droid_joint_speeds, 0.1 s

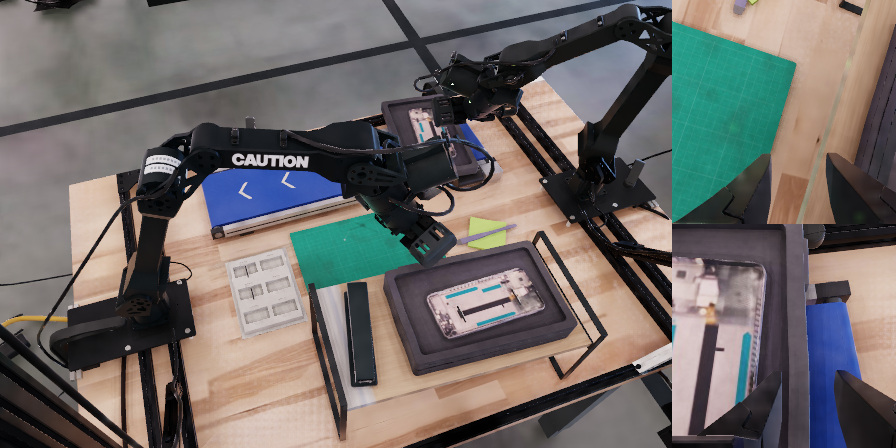R joints -34 83 45 -34 31 57, 235 -277 100, 57 -9 -82, -13 -99 2, 22. L joints -14 111 104 -57 -7 -29, -102 1 204, 0 -44 -90, -96 -25 12, 23. Camera -526 279 894, 57 -19 -80, -32 -95 0

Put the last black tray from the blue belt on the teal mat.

[0.00, 0.00, 0.00, 0.00, 0.00, 0.00, 0.71, 0.21, -0.48, -0.94, 0.13, 0.08, -0.80, 0.71]
